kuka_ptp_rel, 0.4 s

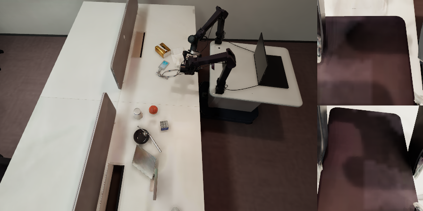R joints 48 108 77 -10 -29 -41, 285 133 144, 7 81 -58, 97 8 22, 87. L joints 3 90 68 -64 44 87, 293 193 143, 4 -70 -71, -100 -8 2, 86. Camera 421 1155 1258, 6 -45 -89, -99 -14 0

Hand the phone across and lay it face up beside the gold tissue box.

R: PTP_REL {A1 -1.68, A2 2.97, A3 4.41, A4 -3.72, A5 -3.12, A6 1.19}
L: GRIP(45.8)
